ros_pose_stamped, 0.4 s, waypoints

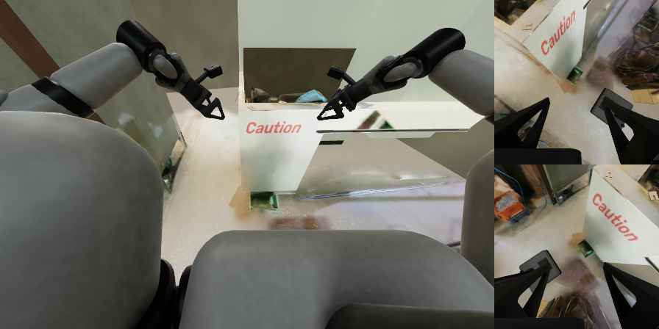R 553 -229 152, 35 51 -79, 82 -58 0, 89. L 551 169 154, 36 -51 -78, -82 -57 0, 89. Base. Camera 63 59 388, 69 -1 -73, 0 -100 1
right_pose: {position: {x: 0.5528, y: -0.2294, z: 0.1524}, orientation: {x: -0.839, y: -0.434, z: -0.290, w: 0.152}}
right_gripper: {position: 0.0891}
left_pose: {position: {x: 0.5508, y: 0.1690, z: 0.1537}, orientation: {x: 0.837, y: -0.438, z: 0.292, w: 0.152}}
left_gripper: {position: 0.0895}
base: {forward: 0.0000, left: 0.0000, turn_left: 0.000}

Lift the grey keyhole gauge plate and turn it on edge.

left_pose: {position: {x: 0.5509, y: 0.1690, z: 0.1538}, orientation: {x: 0.837, y: -0.437, z: 0.292, w: 0.152}}
left_gripper: {position: 0.0893}
base: {forward: 0.0195, left: 0.0000, turn_left: 0.000}
